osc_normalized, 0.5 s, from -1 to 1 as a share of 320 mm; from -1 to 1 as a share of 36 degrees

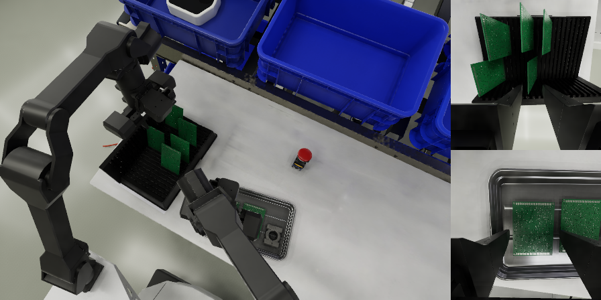R 264 50 23, 24 -2 -97, 12 -99 5, 68. L 378 309 132, -9 -10 -99, -99 14 8, 27. Camera 142 -1 770, 35 15 -92, 42 -91 1

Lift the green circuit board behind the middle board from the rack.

[0.000, 0.001, 0.064, 0.002, -0.009, 0.010, -0.54, 0.000, 0.000, 0.000, 0.000, 0.000, 0.000, 0.35]
